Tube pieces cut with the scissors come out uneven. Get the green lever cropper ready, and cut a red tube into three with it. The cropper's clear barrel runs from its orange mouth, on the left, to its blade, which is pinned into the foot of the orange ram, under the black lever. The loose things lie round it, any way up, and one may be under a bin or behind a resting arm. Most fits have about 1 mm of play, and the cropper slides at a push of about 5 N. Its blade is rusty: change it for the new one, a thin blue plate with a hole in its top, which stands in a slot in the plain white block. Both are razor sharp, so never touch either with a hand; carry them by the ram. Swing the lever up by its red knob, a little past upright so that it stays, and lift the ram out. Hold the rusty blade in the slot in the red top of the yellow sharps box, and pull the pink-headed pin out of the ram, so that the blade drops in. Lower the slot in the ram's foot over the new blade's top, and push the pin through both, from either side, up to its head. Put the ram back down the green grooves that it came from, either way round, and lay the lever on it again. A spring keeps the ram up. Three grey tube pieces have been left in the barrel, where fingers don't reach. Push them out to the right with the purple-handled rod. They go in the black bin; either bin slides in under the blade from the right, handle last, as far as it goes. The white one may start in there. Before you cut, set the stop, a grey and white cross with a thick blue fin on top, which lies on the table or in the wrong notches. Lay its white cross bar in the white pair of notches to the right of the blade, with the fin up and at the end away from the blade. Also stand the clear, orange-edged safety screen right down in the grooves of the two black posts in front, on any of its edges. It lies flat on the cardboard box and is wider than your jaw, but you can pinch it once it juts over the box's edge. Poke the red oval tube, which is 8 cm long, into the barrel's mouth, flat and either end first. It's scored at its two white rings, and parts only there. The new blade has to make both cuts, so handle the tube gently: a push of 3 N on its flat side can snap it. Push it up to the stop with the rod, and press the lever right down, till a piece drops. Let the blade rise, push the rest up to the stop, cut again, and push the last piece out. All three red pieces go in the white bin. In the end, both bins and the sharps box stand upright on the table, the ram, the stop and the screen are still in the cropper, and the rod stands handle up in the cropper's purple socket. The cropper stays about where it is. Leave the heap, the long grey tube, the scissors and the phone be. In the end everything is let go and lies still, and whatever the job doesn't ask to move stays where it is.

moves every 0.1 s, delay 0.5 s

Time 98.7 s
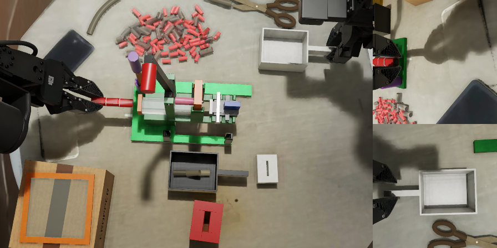C578 R575739341493600501508500600024e596607287 L457731312553585498505500600016e410665229

R499500500500500500491
R500500500500500500491
R500500500500500501491
L503500498500500498500
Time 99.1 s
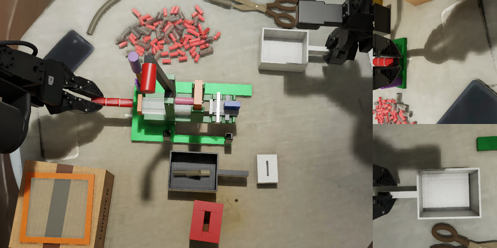C578 R575742340494600500508500600012e595610287 L457731312553585498505500600016e410665229

L507500497500499496500
R501488498 L509499498500499497500
R500477497 L510499499
R494481486500499499491 L510499500
R488491474499497498491 L509500500
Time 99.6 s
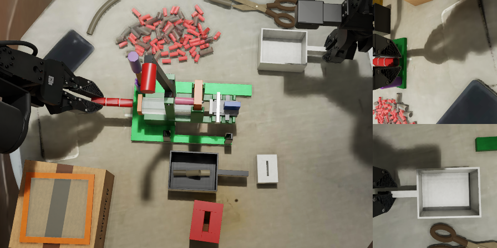C578 R575742340493600500507500600010e595609287 L458731312553585497505500600016e410666229

R487497469498496499491 L508500500
R488498470499496499491 L508499500
R489499468499497499491 L509499499
R488499467498497499491 L510500499
